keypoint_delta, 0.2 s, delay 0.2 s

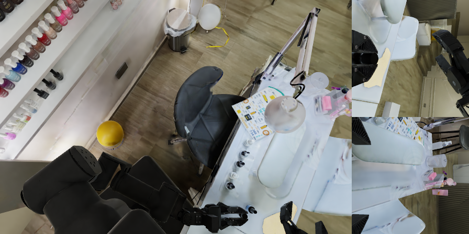R 462 767 -147, 47 56 68, 82 0 -57, 108. L 269 859 -190, 98 21 -5, -5 -1 -100, 20. Camera 977, 0 97 24, 100 0 0

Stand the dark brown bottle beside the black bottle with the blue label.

L505529494501500520499499479
